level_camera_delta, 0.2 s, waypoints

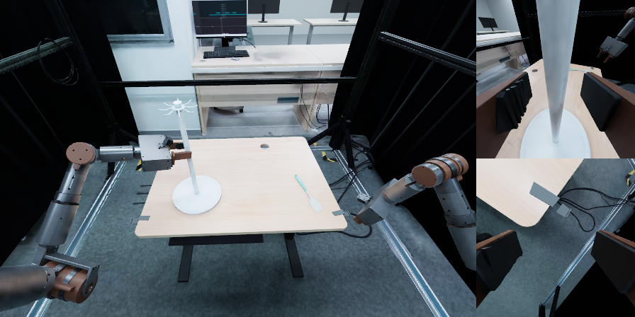R 441 619 427, -1 95 30, 75 -19 63, 72. L -187 448 567, 88 26 40, 42 0 -91, 50. Base. Camera 696, 0 65 76, 100 1 0

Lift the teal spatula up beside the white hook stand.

R500500500500500500500 L494493497500500500501 B500500500
